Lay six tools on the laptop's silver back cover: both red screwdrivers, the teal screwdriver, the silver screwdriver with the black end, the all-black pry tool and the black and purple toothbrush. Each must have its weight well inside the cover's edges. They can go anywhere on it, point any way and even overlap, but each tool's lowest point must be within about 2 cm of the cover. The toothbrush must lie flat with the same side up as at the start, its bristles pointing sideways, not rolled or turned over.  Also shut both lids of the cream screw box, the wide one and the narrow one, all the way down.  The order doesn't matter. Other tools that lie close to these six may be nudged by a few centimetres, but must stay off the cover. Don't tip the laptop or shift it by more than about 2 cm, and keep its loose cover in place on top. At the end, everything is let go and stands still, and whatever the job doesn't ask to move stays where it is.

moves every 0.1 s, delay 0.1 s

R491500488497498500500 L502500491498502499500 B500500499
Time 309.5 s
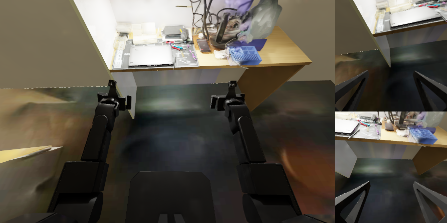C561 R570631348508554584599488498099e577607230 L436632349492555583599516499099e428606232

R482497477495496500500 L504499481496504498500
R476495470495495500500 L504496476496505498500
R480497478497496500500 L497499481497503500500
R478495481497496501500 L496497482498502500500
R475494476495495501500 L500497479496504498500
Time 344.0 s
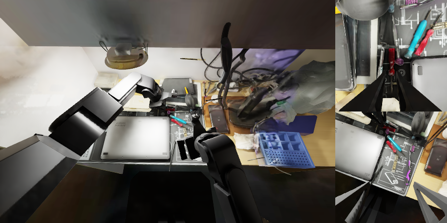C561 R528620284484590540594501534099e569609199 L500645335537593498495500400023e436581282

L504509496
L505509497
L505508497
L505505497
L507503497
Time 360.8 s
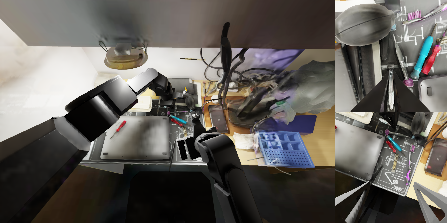C561 R528620284484590540594501534099e569609199 L514643336535593493485498401007e445575290

L480467498502489498494
L468484491502484499494
L467494486501482498494
L469495483501482497494
L468494485502482498494
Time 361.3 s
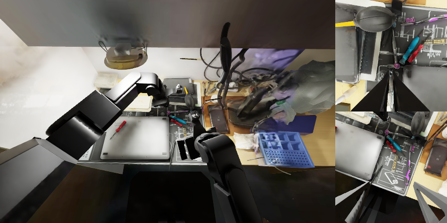C561 R528620284484590540594501534099e569609199 L501637331535594503514498401007e431584276

L468492486502482498494
L467493486502482499494
L467493486502482499494
L466494485502482499494
L465494486502482499494
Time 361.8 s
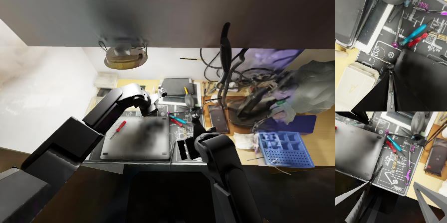C561 R528620284484590540594501534099e569609199 L486637323533593515546498411007e420592257

L464494486502482500494
L464494486502481500494
L465494486502481500494e478498466
L466496486502483501494e479495470
L469496489502487501494
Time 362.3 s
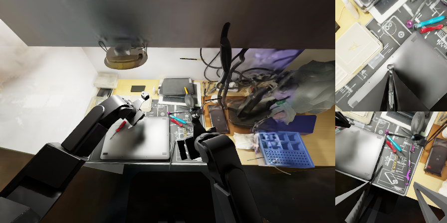C561 R528620284484590540594501534099e569609199 L470637315526593525573498432007e412594240

L477496492502489500494
L485502496502493500494
L489506500502496501494
L489508501501496501494
L490507501501497501494
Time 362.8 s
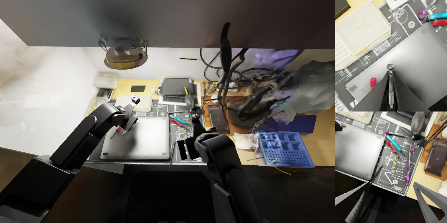C561 R528620284484590540594501534099e569609199 L465638312524593529580499440007e409594232

L490508500500497501494e494496498
L492507501e495496500
L493508501
L494508502
L495507501
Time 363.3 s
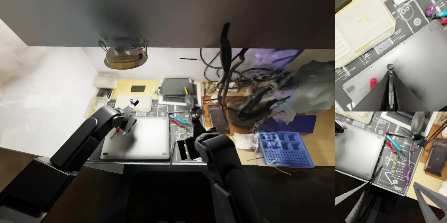C561 R528620284484590540594501534099e569609199 L464642311523593530582499442007e409594231

L496504501
L496502501
L497501501
L497501501
L497501501
L497500501
L497500501
L498500501
hold
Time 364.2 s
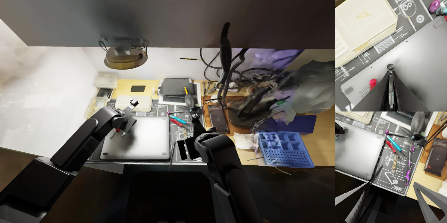C561 R528620284484590540594501534099e569609199 L463643312522593530582499443007e409594231

hold
hold
R500501500500500500460 L500500501501500500524
R500501500500500500460 L500500501501500500524
R500500500500500500460 L500500500500500500518
R500500500500500500460
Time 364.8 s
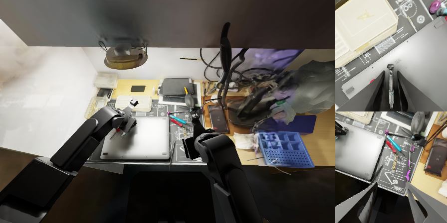C561 R528620284484590540594501534049e569609199 L463643312522593531582500443029e409594231

R500501500500500500472
R500501500500500500488
hold
hold
hold
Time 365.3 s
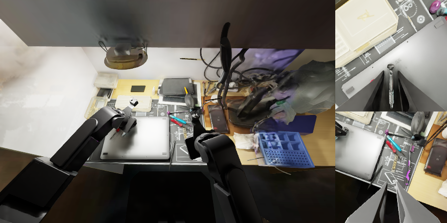C561 R528620284484590540594501534020e568609199 L462643312522593531582500443029e408593231

R495507502499506500500 L500485500
R489513503498512499500 L500471499
R479517501496513501500 L495462497505497498500
R473518498495512504500 L487462493508493497500
R483515496495508502500e485500501 L487475488505494498500
R490510495496502501500e505502507 L496490490e493496489
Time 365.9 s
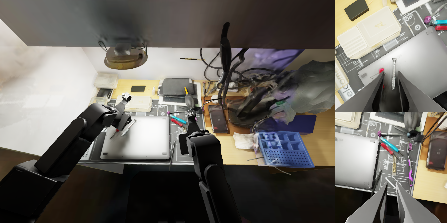C561 R524625286494591540599501513020e558609199 L457631308520591536586502448029e405591227

R494503499e514503511 L502495499e498499499
R496507503499504499500 L491491491504496498500
R494505505500504499500e500503511 L492492491503496498500e495497484
R487509503498506500500 L485490482504493499500
R488503505500503501500e496503512 L491490492504494498500e496497482
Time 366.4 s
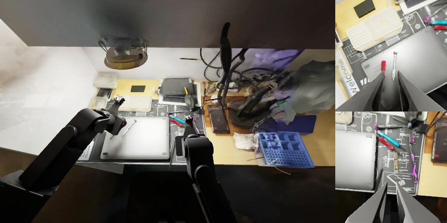C561 R523628285498592538600499508020e559609201 L455628306519589540589502454029e402589221

R489504504499503501500 L491492489503497499500
R492500505e502503512 L496494497502498499500e497498492
R495501503e508503514 L498497496e499500494
R491504505500504500500 L490492490504495498500
R495506505500504499500e499502511 L490492490504495499500e497496480
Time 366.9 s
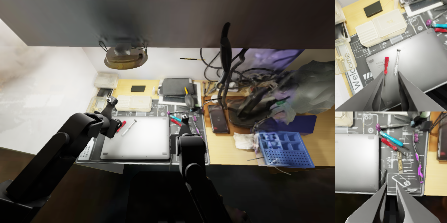C561 R520630286499593537600501501020e559610205 L451624303518586547592502461029e400587214

R490509503498506500500 L484490482504493499500
R490503505500503501500e495502511 L490490492504495499500e498496482
R489504504499503501500 L490492489503496500500
R491501504e499502512 L495495496502498500500e499498491
R489507505499505500500 L487490488504494498500
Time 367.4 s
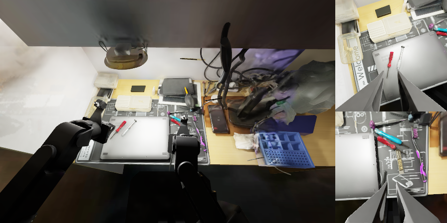C561 R518633286503594535600500493020e558610208 L446622298515584552595503467029e399585205

R491504505500504500500e494501511 L489491491504494498500e498494481
R491503502e501502513 L495497492e499496489
R489505505500504501500 L491491491504495499500
R490508507500505500500 L487488489506493498500
R492514502498503500500 L482487479506491498500
